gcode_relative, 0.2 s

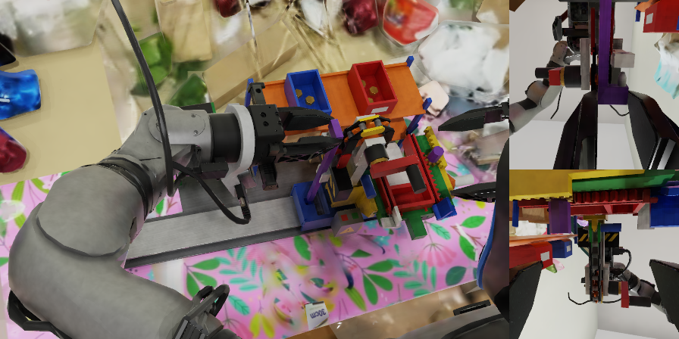R 241 -173 138, 24 90 -36, -97 26 0, 80. L 276 -13 204, -5 -98 -19, 100 -5 1, 21. Camera 20 194 715, 40 -21 -89, -28 -95 10

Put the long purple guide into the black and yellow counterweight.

T1 G91 G1 X0.0 Y0.0 Z0.0 A0.0 B0.0 C0.0 S80.6
T2 G91 G1 X-0.2 Y-0.1 Z-1.5 A0.0 B0.0 C0.0 S9.6
